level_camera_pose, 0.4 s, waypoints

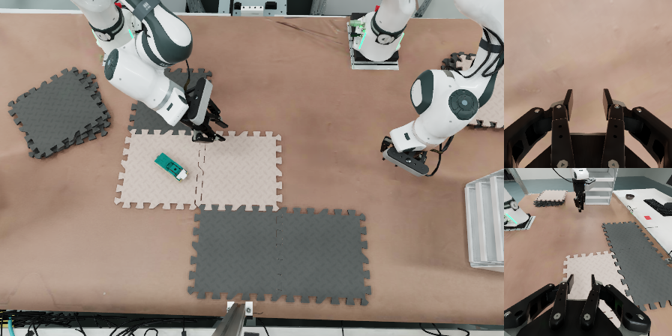R -98 827 398, 63 76 -12, -18 0 -98, 42. L 457 949 352, -4 100 -1, -86 -2 52, 42. Camera 1041, -1 95 32, 100 1 0
R475707349563576488482500402042 L614737338496600499414498552042

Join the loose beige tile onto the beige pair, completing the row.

L649735358495600497420498560042
